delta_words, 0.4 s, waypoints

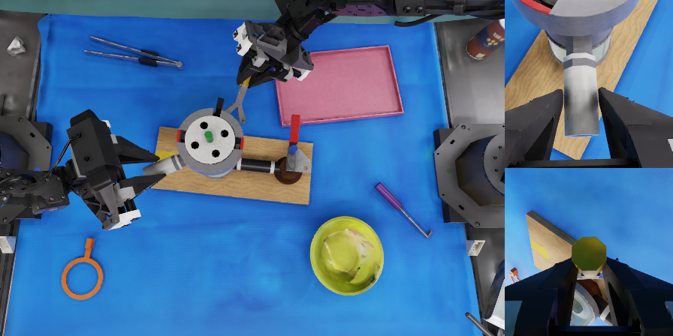R 9 586 295, -60 76 -25, 78 62 0, 16. L -136 529 112, 68 68 28, 37 0 -93, 24. Camera 668, 3 98 21, 100 -3 0

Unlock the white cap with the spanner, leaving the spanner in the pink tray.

R left 9 up 22 near 4 tipaway 12 ccw 14 tipleft 6 close 16 L near 1 tipaway 0 close 24
